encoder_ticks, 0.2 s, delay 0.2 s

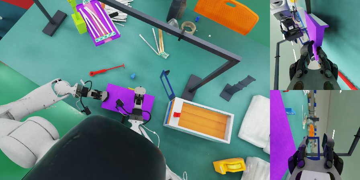R joints 109 72 -160 -97 -165 6 45, 393 78 143, 91 41 1, -1 0 100, 49. L joints 116 -35 -86 -102 161 27 41, 268 230 74, 37 -85 -37, 7 43 -90, 8. Camera 198 -7 982, 20 12 -97, 52 -85 0
3289,2867,228,949,168,2121,2559,49,3370,1651,1066,886,3879,2355,2517,8

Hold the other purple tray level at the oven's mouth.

3277,2923,217,1043,143,2165,2588,50,3481,1627,1007,839,3999,2428,2329,0
